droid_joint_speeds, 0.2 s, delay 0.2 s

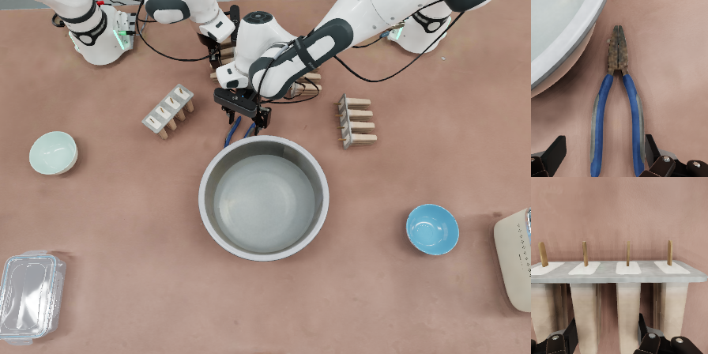R joints 34 12 38 -157 -23 168 2, 75 -133 30, -1 6 -100, 100 5 -1, 61. L joints -22 46 -44 -111 80 141 -91, 327 -52 35, 34 -18 -92, -47 -88 -1, 84. Camera 830 29 1042, -32 -2 -95, 2 100 -3

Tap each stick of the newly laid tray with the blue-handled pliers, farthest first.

[-0.05, 0.01, 0.04, 0.00, 0.04, 0.00, -0.07, 0.77, 0.00, 0.01, 0.00, 0.00, 0.02, 0.00, -0.01, 0.06]
